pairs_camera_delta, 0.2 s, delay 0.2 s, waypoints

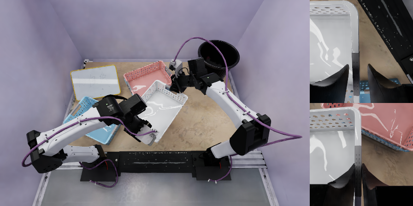R 91 -83 783, -69 -5 72, 57 -65 50, 11. L -67 134 675, 45 58 69, -58 77 -27, 34. Camera 857, 0 -48 -87

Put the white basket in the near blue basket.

R: position x=+0 y=-1 z=+0 rotation rx=+0.2 ry=+0.1 rz=+0.2 grip=-11 | L: position x=-1 y=-3 z=+2 rotation rx=+0.1 ry=-0.3 rz=-0.5 grip=-15
